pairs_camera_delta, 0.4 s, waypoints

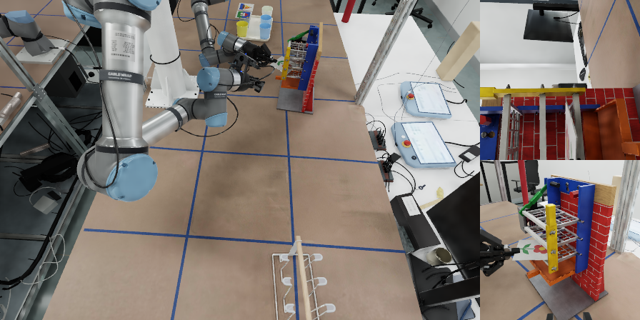R 79 -322 1079, 61 -21 77, 70 59 -40, 32. L 172 -492 1308, 85 48 -23, -8 54 84, 2. Camera 972, 1 -58 -82

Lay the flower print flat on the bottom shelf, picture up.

R: position x=+0 y=+0 z=+0 rotation rx=+0.5 ry=+0.2 rz=+0.0 grip=+1 | L: position x=+35 y=+6 z=-4 rotation rx=+0.0 ry=+0.0 rz=-0.2 grip=-1
